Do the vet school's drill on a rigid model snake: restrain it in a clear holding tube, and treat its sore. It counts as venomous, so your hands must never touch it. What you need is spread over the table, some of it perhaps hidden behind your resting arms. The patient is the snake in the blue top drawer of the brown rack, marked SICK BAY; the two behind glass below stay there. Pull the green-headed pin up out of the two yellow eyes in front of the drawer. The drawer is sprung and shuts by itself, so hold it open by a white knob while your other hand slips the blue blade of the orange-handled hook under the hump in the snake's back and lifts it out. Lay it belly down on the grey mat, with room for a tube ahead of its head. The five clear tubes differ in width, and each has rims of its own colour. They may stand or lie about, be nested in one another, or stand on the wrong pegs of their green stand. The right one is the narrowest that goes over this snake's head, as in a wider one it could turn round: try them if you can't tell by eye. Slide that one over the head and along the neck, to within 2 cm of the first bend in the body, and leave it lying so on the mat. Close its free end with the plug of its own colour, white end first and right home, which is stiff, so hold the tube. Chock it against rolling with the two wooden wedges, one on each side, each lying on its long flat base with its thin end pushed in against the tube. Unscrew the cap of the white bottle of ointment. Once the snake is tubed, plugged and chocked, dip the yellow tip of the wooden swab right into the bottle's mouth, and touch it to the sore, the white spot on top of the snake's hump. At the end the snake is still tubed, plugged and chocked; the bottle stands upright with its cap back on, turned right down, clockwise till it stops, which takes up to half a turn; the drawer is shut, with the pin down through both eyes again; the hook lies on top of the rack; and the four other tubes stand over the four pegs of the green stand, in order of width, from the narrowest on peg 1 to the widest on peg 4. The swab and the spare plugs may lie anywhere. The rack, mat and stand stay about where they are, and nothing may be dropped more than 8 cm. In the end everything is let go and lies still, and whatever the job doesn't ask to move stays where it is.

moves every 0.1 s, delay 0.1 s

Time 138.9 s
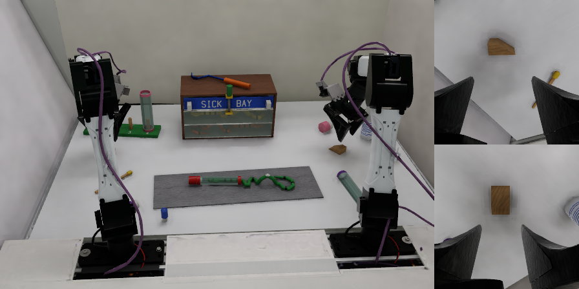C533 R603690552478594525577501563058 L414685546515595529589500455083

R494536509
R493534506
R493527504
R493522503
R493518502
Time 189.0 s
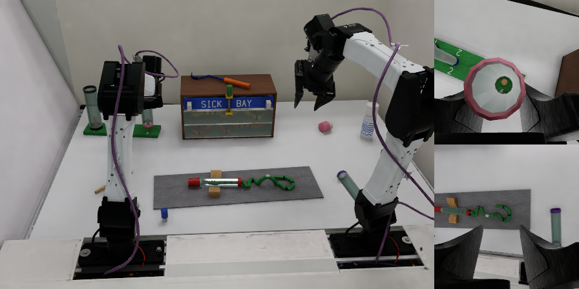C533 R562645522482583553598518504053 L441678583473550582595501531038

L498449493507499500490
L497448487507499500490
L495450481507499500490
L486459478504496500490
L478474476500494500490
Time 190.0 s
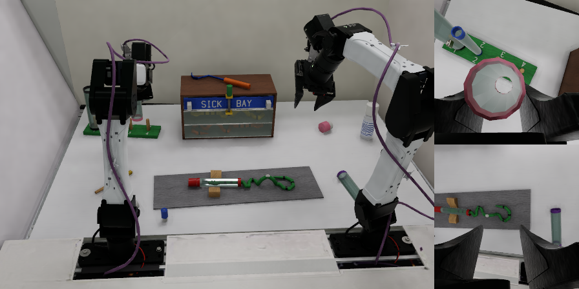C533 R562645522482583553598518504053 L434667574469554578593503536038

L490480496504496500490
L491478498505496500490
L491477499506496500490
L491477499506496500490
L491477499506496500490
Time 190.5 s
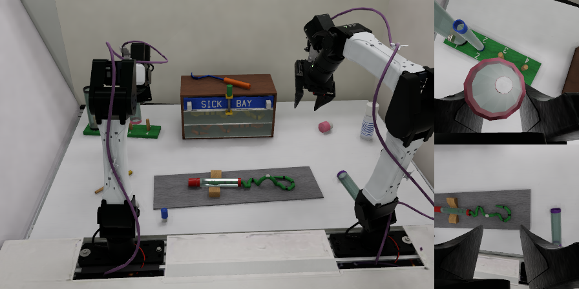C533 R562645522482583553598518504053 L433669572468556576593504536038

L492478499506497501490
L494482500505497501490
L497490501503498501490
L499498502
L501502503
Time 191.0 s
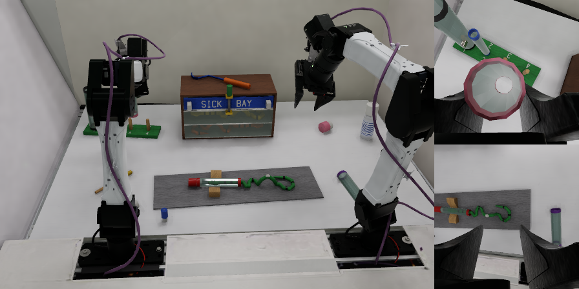C533 R562645522482583553598518504053 L431662572465552578592502540038

L501502503
L502502503
L502502503
L502502503
L502502503
L502502503
L502502503
L501503502
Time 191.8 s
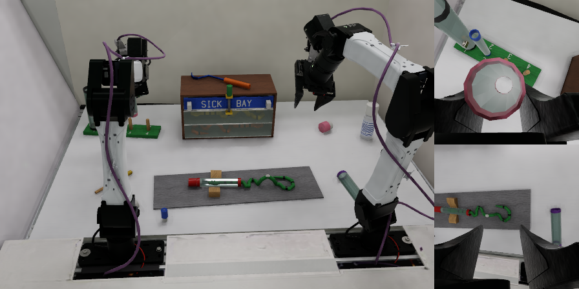C533 R562645522482583553598518504053 L431662572465552578592502540038

L501503502
L500503501
L501504501
L500503500
hold
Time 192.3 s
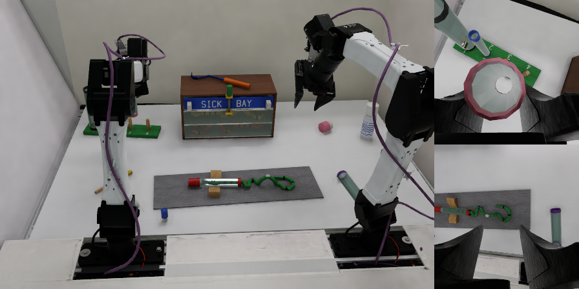C533 R562645522482583553598518504053 L431663572465552578592502540038

hold
hold
L497498511
L492496522499501501490
L490498528
L488505524497501502490
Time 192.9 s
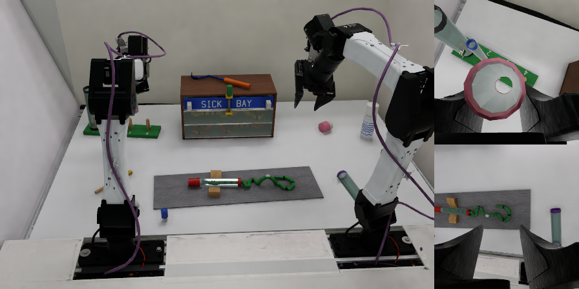C533 R562645522482583553598518504053 L431661576465550579592501540038

L487517516494501501490
L488523513493502501490
L491524510494502501490
L493523506494502501490
L496521501495503501490
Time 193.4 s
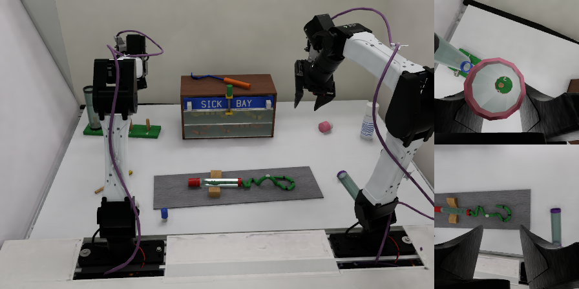C533 R562645522482583553598518504053 L427665586463550578591502542038

L497517500497503501490
L497520499498503501490
L496526499
L497537496497502500490
L497545493496502500490
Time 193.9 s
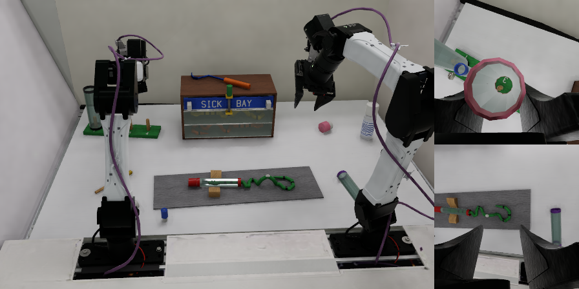C533 R562645522482583553598518504053 L427669588463550579591502541038

L497544492496502500490
L497539493497502500490
L497530497
L497525499
L497520498
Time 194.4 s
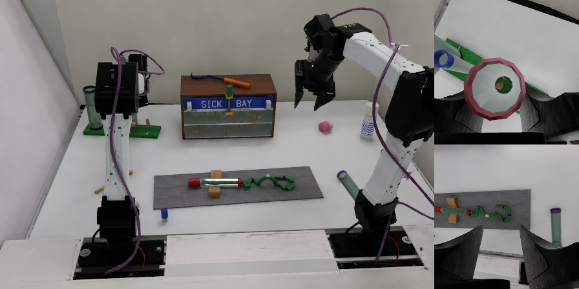C533 R562645522482583553598518504053 L427680587463551578591503541038

L497517496
L497515494497502500490
L497513494497502500490
L497514494497502500490
L497514494497502500490
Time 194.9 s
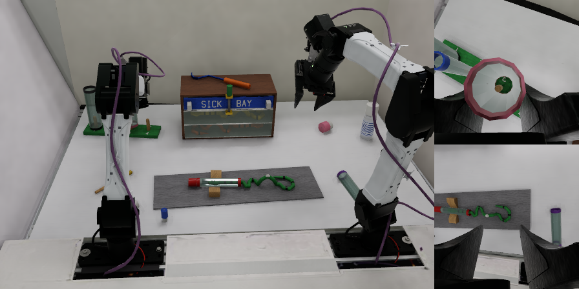C533 R562645522482583553598518504053 L427682588463550578591502541038

L498512494497502501490
L499509495497501501490
L500504498
L501502499
L501502499
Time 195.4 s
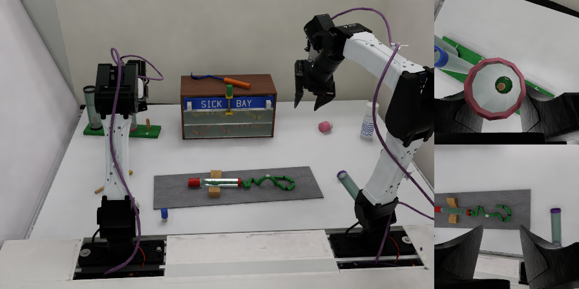C533 R562645522482583553598518504053 L426684587464551578592503540038

L500502499
L500502499
L500502499
L500502499
L500502499
L500502499
L500502499499500500522
L500502499499500500522
L500502499499500500521
hold
L500498499
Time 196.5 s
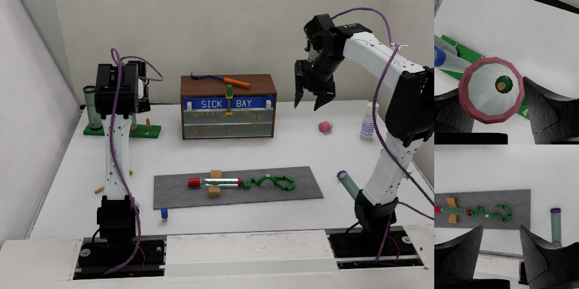C533 R562645522482583553598518504053 L426685587464552578592504540058

L500497500
L500497500
L500497500
L500497500
L504485493
L507474486
L510462479
L511449474
L505438479505499500500
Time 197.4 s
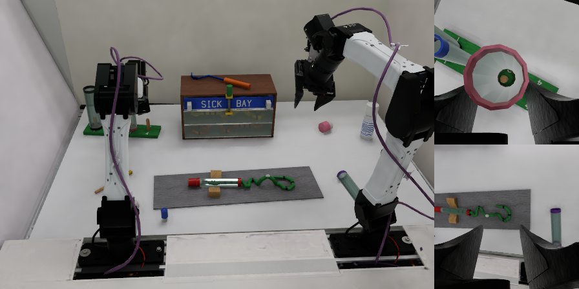C533 R562645522482583553598518504053 L426684583464555576592505539058

L500436484505498501500
L493440489504497501506
L488441493504496501506
L480433495506494502509
L469425492508493503505
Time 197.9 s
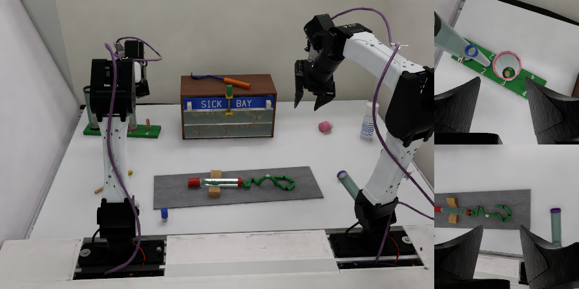C533 R562645522482583553598518504053 L426666580464552577592504540065

L452435490511490504507
L442449488513488505500
L447477488511489505500
L458499492511491505500
L473512496509495504500
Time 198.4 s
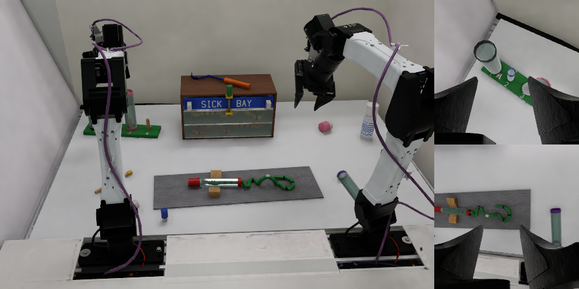C533 R562645522482583553598518504053 L409652578453544576586503551072

L481511499509497504500
L486496503511497504500
L488490505511498504500
L492488504509498503500
L494489503507499503500
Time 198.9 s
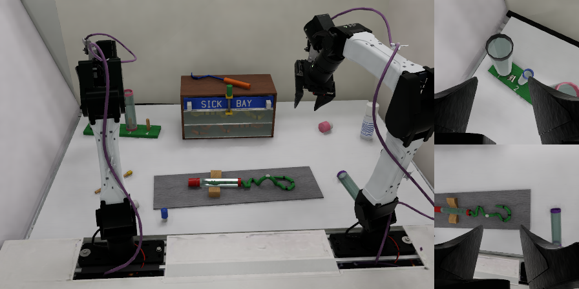C533 R562645522482583553598518504053 L403661576450541576584503554072

L495490501505499502500
L495492500504499502500
L495493499504499502500
L495493499504499501500
L496493499503499501500
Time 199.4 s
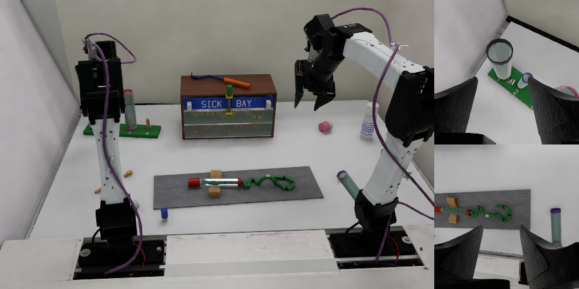C533 R562645522482583553598518504053 L403660577449538577584502554072

L498491500503499501500
L499491500
L500492500
L501494499
L501495499
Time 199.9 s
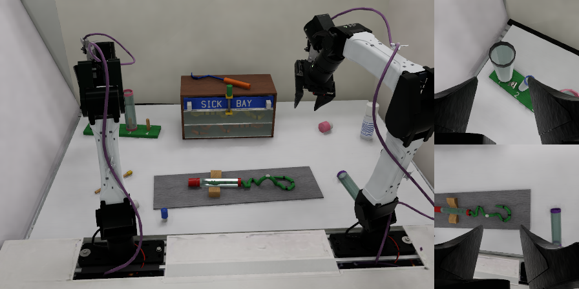C533 R562645522482583553598518504053 L401659577448536578584502555072

L501496499
L501498499
hold
L501502500
L501502500
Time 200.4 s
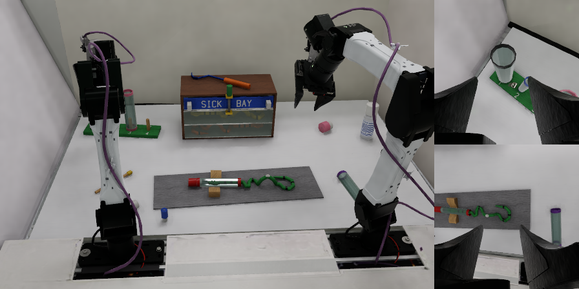C533 R562645522482583553598518504053 L401657577448535578583501555072

L501502500
L501502500
L501502500
L501502500
L501502500
L501502500
L501502500
L501502500
L494512509499500500489
L488522519499500500489
L484527524499500500492
L481531529
L482527526
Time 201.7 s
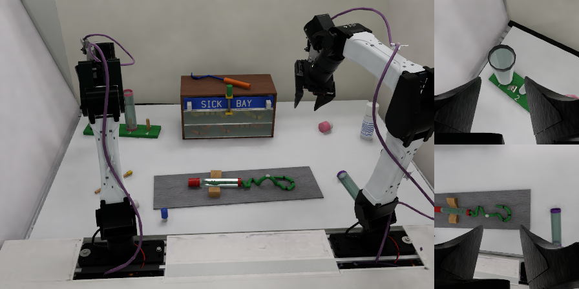C533 R562645522482583553598518504053 L400662580448537577583503555062

L484517524
L487508523504501500500
L489505521505502500500
L490506519504502500500
L491508517503502500500
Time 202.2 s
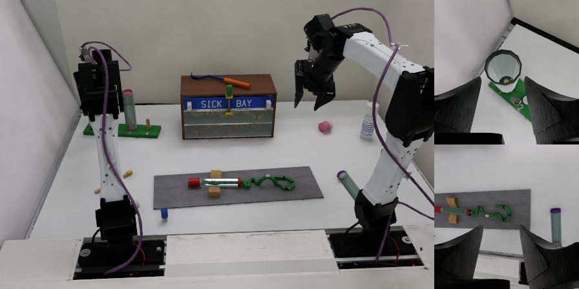C533 R562645522482583553598518504053 L396669584446538576582504557062

L492507515503501500500
L494505513503501500500
L495503512503501500500
L495503511503501500500
L495503511
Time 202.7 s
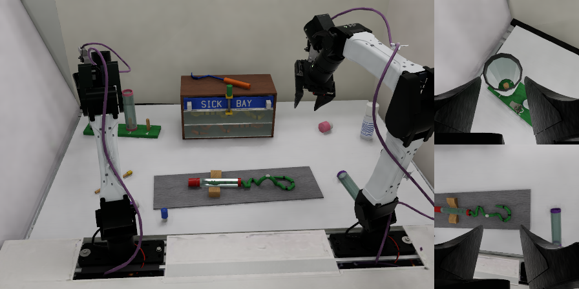C533 R562645522482583553598518504053 L395670586447537576583503556062

L495504509
L497503505
L499501502
hold
hold
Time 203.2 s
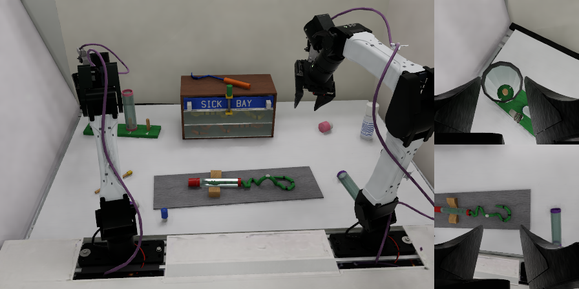C533 R562645522482583553598518504053 L393671588447535577583502556062

hold
hold
L500500500500500500460
L500500500500500500460
L500500500500500500460
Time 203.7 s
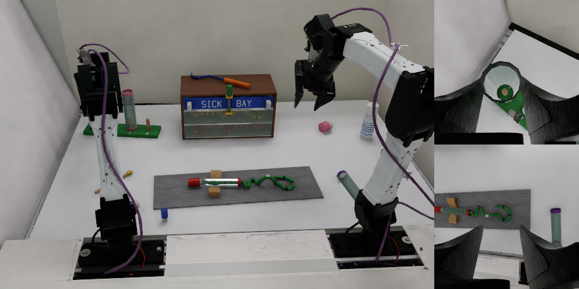C533 R562645522482583553598518504053 L394671588447535577583502556050

L500500499500500500460
L500500499499500500460
L500500499499500500460
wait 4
L500493498500500500490
L500486497502500500490
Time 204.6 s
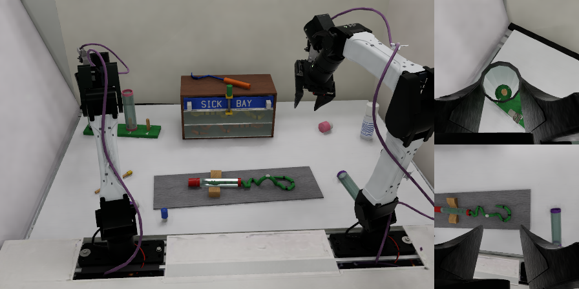C533 R562645522482583553598518504053 L394671588448535578583502555044

L501479496
L501473495504500501490
L501466494505500501490
L501460493506500501490
L502453492507500502490
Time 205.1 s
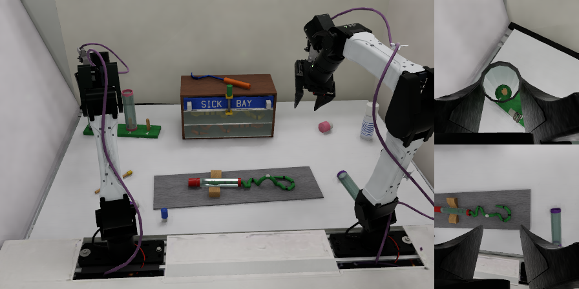C533 R562645522482583553598518504053 L394671588448536577583502555044

L502447493508500502490
L501442494509500502490
L501441496508500502490
L500444491507500501490
L500447486507500501490
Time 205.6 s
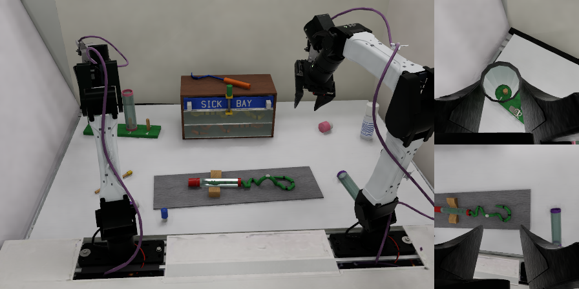C533 R562645522482583553598518504053 L394663587448535578583502555044

L500452475506500501490
L500454469506500501490
L510461464504503501490
L520469463502505500490
L537474463501510500490
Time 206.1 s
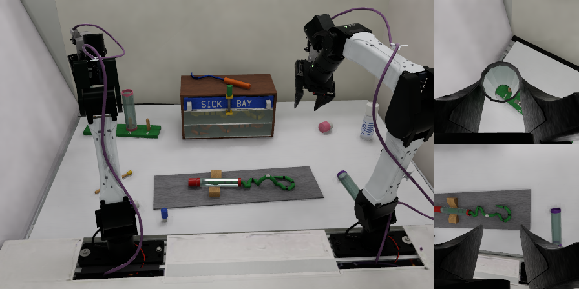C533 R562645522482583553598518504053 L394651580448531579583500555044

L549477462500513500490
L566480464500519500490
L583482468499524500490
L589488479499527500490
L588497487498527499490
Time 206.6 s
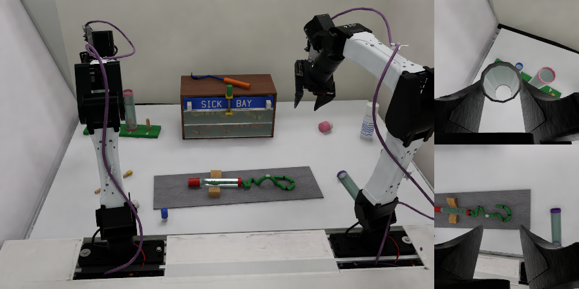C533 R562645522482583553598518504053 L412645568462533586592501540044

L573507498497524499490
L560517504496520499490
L545517507497516499490
L536518510497513500490
L528517509498510500490
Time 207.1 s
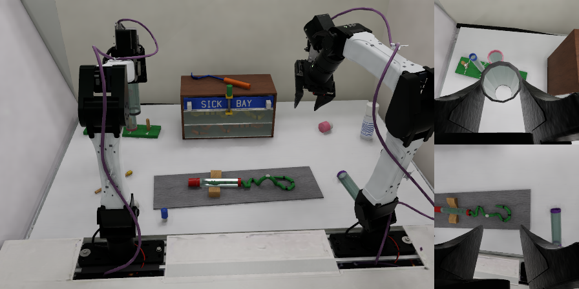C533 R562645522482583553598518504053 L435644568484535592599501516044

L522511508499508500490
L516501505502505499490
L511495503503504499490
L509494503503503499490
L509493503503503499490
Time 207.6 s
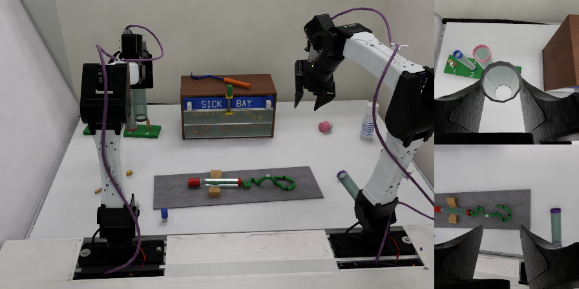C533 R562645522482583553598518504053 L440650569490539591600502509044

L509494503503502499490
L508493503503502499490
L507494503503502499490
L505494503503502499490
L503494503503501500490
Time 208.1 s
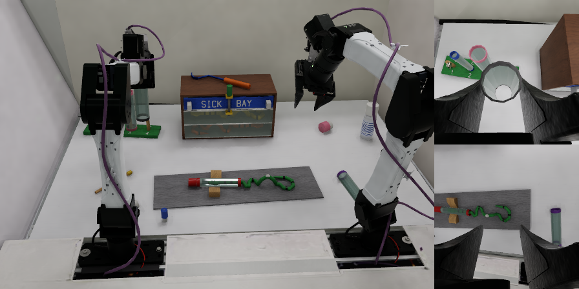C533 R562645522482583553598518504053 L442650570492539592600502507044

L501495502
L501497501
hold
hold
hold
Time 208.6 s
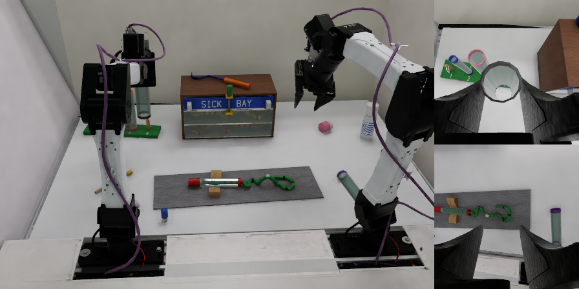C533 R562645522482583553598518504053 L443649571493537593600501507044

hold
L499498510
L500496522499500499490
L500497530
L500504530
L500517523495500499490
L500524519494500499490
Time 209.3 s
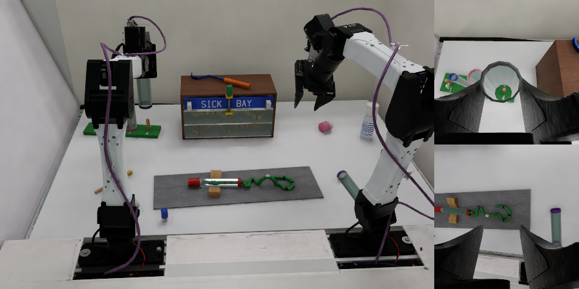C533 R562645522482583553598518504053 L443645579493533594600501507044

L500525514495500499490
L500524510496500499490
L500521505497500499490
L500517503
L500521502
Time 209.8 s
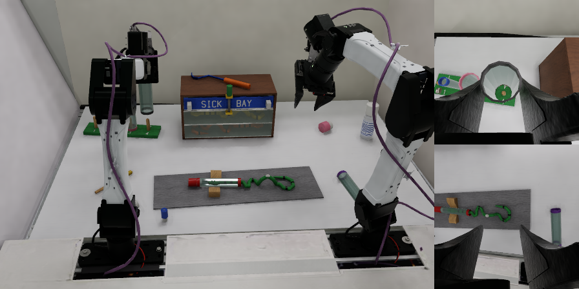C533 R562645522482583553598518504053 L443653585493538592600501507044

L500528501
L500540498
L500547496497500499490
L500545496497500499490
L500539496
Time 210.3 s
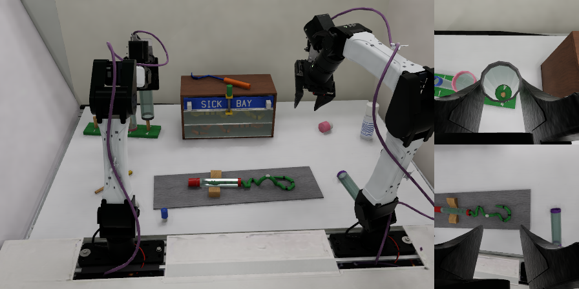C533 R562645522482583553598518504053 L443660585493536593600501507044

L500530500
L500525502
L500519502
L500517499
L500515497
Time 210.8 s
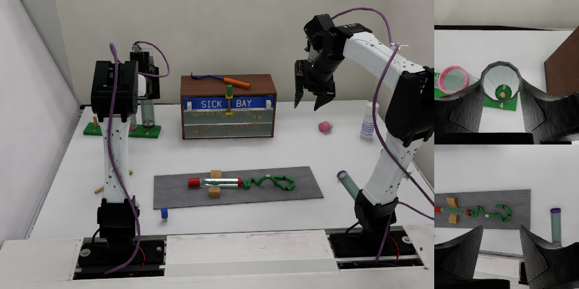C533 R562645522482583553598518504053 L443667586493536593600501507044

L500515496497500499490
L500516495497500499490
L500516495496500499490
L500515495496500499490
L500510497
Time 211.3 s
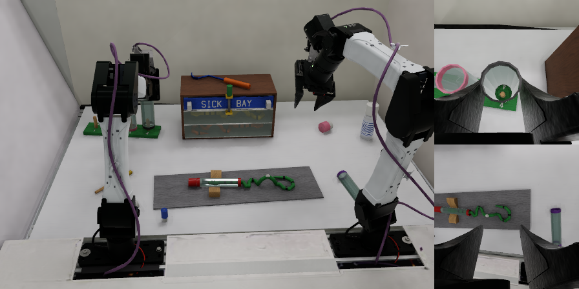C533 R562645522482583553598518504053 L443668586494536593600501507044

L500507498
L500504498
L500503498
L500503498
L499503498
L499502499
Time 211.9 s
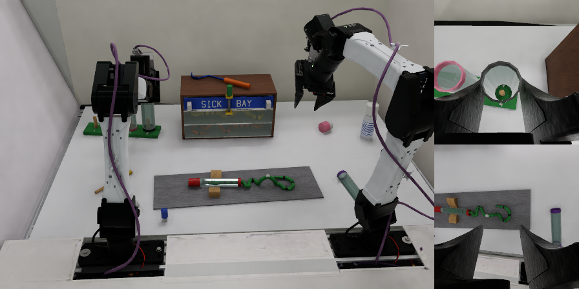C533 R562645522482583553598518504053 L443670585494537593600501506044

hold
hold
hold
hold
hold
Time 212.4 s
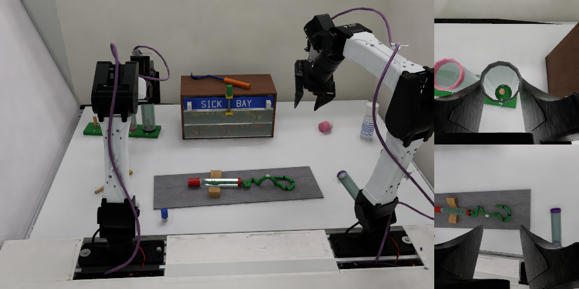C533 R562645522482583553598518504053 L443671585494538592600501506044

L500499500501500500522
L500499500501500500522
L500499500501500500521
hold
hold
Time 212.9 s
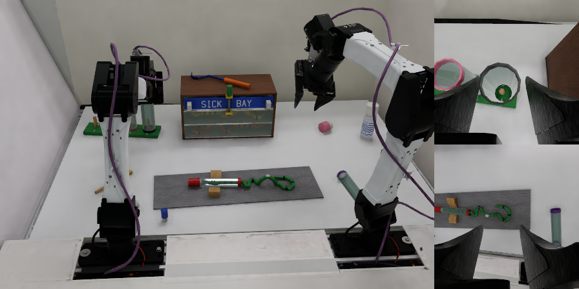C533 R562645522482583553598518504053 L443671585494538592600501506065

hold
hold
hold
hold
L501488492
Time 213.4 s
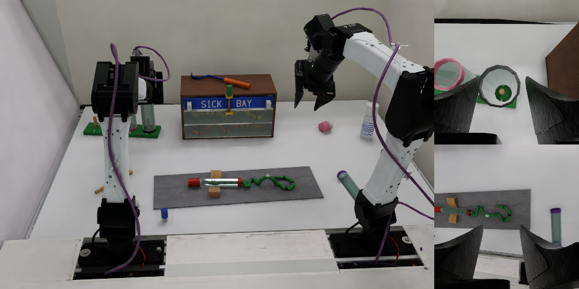C533 R562645522482583553598518504053 L443671585494538592600501506065

L502478483
L501468474
L500455468
L493455464502500500494
L485466460501499500494
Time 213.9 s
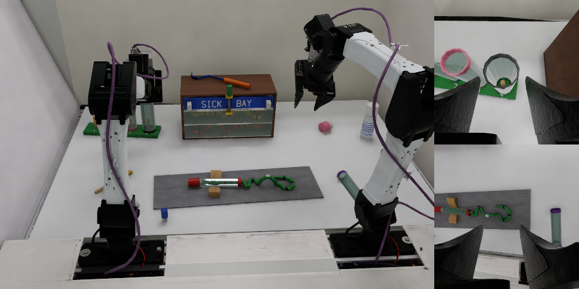C533 R562645522482583553598518504053 L443665579494537593600500506064

L469489459498500500489
L453506461497499501493
L440520477497499501493
L438525492
L450521510502503503500
